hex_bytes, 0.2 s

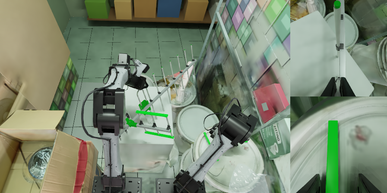R 506 961 327, 73 69 1, 4 -2 -100, 40. L 12 758 561, 63 74 26, 71 -39 -59, 7. Camera 1839, 1 84 54, 100 -1 0

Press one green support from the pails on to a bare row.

7DB7FF824800800800975800800800800800800FFF
